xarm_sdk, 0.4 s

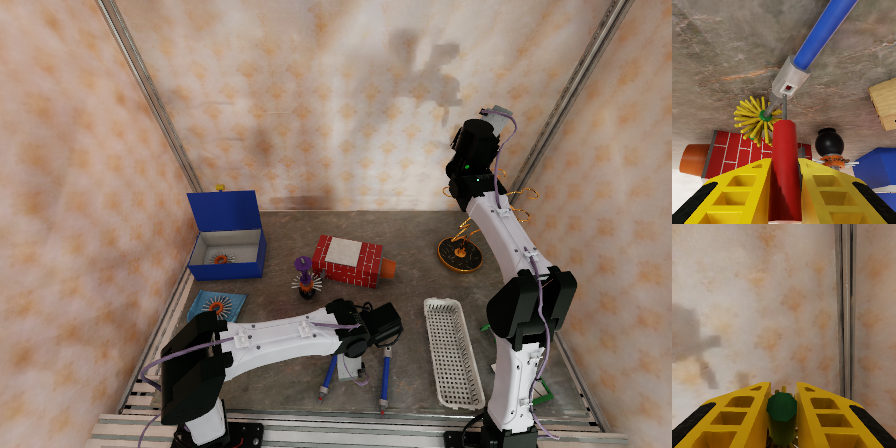R 598 -323 452, 83 -55 6, -53 -83 -18, 16. L 220 24 118, 49 9 -87, -17 98 0, 15. Camera -86 24 823, 69 3 -72, 4 -100 -1
right.set_servo_cartesian([598.2, -323.4, 452.1, -72.0, -79.1, -141.1])
right.set_gripper_position(143)
left.set_servo_cartesian([220.0, 23.9, 118.4, 179.7, 29.9, -170.2])
left.set_gripper_position(140)

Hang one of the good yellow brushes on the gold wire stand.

right.set_servo_cartesian([610.4, -318.4, 427.1, -81.9, -81.2, -132.5])
right.set_gripper_position(0)
left.set_servo_cartesian([219.9, 23.9, 118.3, 179.7, 29.9, -170.2])
left.set_gripper_position(0)
